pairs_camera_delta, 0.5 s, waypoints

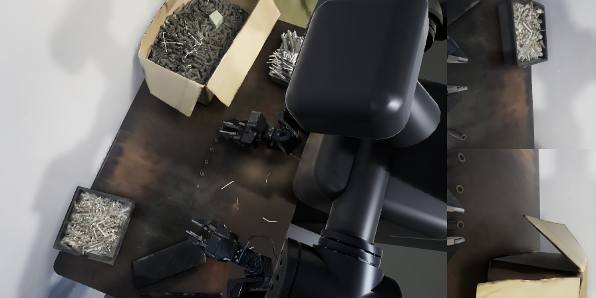R 10 -68 967, -85 -22 48, 37 -90 24, 27. L -79 222 801, -78 -25 57, 45 -86 23, 26. Camera 953, 0 -25 -97

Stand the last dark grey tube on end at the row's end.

R: position x=+40 y=+3 z=-51 rotation rx=+0.1 ry=+0.3 rz=-0.2 grip=-1 | L: position x=+0 y=+0 z=+0 rotation rx=+0.0 ry=+0.0 rz=+0.0 grip=+1
